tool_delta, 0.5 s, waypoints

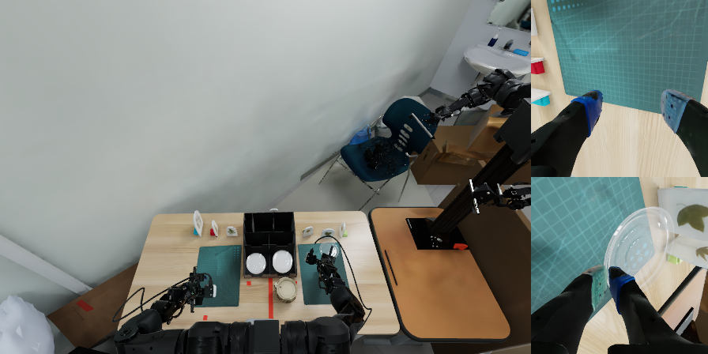R 265 1190 497, 19 76 62, 29 -65 70, 1. L -283 1105 348, 25 85 45, -2 47 -88, 49. Camera 1241, -2 76 65, 100 2 0

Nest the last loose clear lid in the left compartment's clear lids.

R617471363502521476499 L500500500500500500501
